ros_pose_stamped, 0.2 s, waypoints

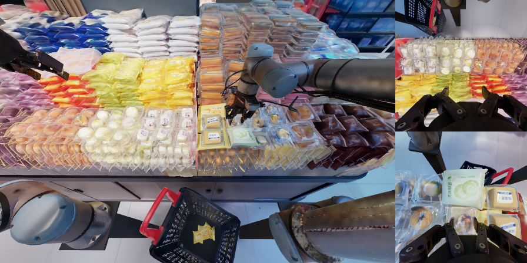R 394 -177 326, -9 6 -99, -11 99 6, 53. L 374 479 569, 46 1 -89, 0 100 1, 88. Camera -44 1 813, 62 1 -79, 1 -100 0
right_pose: {position: {x: 0.3939, y: -0.1766, z: 0.3255}, orientation: {x: 0.055, y: -0.997, z: -0.030, w: 0.041}}
right_gripper: {position: 0.0529}
left_pose: {position: {x: 0.3740, y: 0.4793, z: 0.5695}, orientation: {x: 0.000, y: 0.972, z: 0.004, w: 0.236}}
left_gripper: {position: 0.0876}

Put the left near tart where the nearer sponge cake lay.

right_pose: {position: {x: 0.3952, y: -0.1773, z: 0.3384}, orientation: {x: 0.055, y: -0.997, z: -0.030, w: 0.039}}
right_gripper: {position: 0.0527}
